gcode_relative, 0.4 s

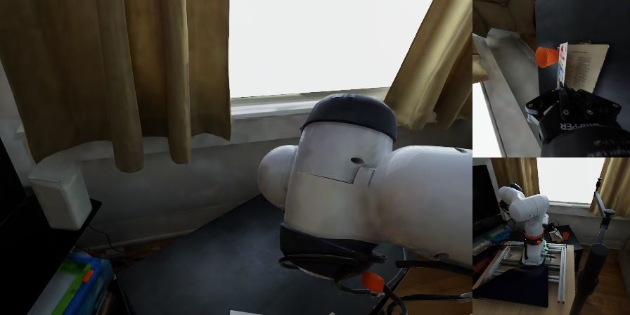R 540 -95 126, 34 -64 -69, -24 65 -72, 3. Camera 26 452 863, 73 -32 -60, -36 -93 6

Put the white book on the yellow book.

G91 G1 X-2.0 Y3.5 Z-7.8 A-0.3 B0.1 C0.2 S25.9
